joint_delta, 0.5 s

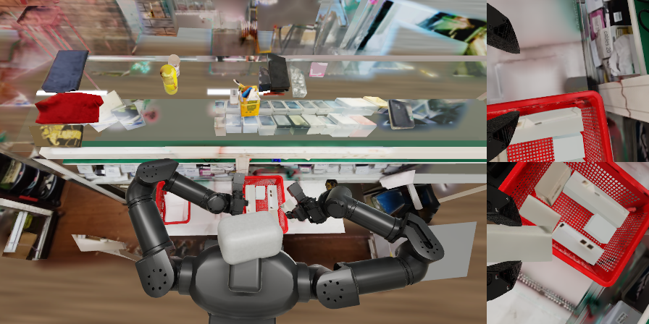R joints -104 -79 112 -139 -120 56 -40, 285 -220 180, 21 16 -96, 62 -78 1, 46. L joints -102 31 -124 -137 153 -20 75, 319 68 164, 29 10 -95, -4 -99 -12, 79. Camera 51 7 1280, 40 2 -92, 6 -100 0

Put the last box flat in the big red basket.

R603656480509352241279454 L443651378395358538450501
